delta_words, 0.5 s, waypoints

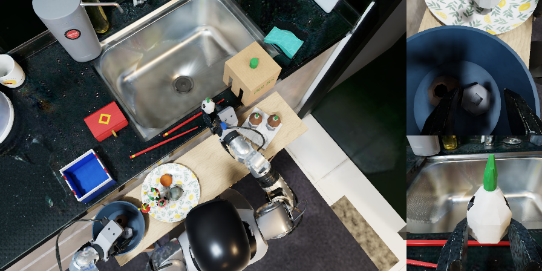R 20 994 407, -54 12 83, 84 0 55, 38. L -244 1112 37, 50 72 49, 72 -4 -69, 46. Camera 1070, 0 95 30, 100 0 0

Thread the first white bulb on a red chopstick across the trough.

R down 1 near 1 tipaway 0 close 38 L left 13 up 86 away 41 tipaway 20 ccw 4 tipright 1 open 1
